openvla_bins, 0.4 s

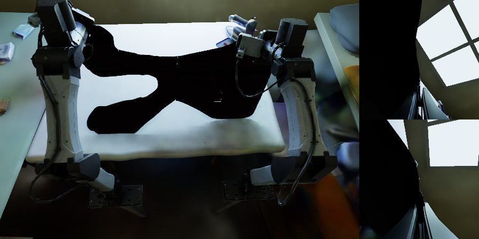R 266 -269 717, -10 -60 80, 12 -80 -59, 8. L -290 -294 621, -16 -69 70, 55 -65 -52, 8. Camera 908, 1 -48 -88

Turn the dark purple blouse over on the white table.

128 148 158 114 133 125 0 125 151 169 112 130 122 0
